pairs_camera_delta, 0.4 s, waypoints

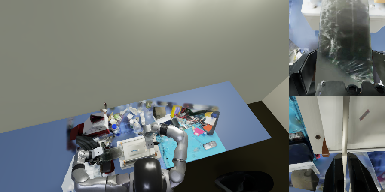R 19 276 1045, -1 46 89, -98 15 -9, 7. L -251 385 1009, 67 26 69, 25 80 -55, 72. Camera 1150, -2 -56 -82

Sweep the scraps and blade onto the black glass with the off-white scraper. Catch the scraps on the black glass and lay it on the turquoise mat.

R: position x=-3 y=+4 z=+5 rotation rx=+0.3 ry=-0.5 rz=-0.8 grip=-7 | L: position x=+0 y=+0 z=+0 grip=-13
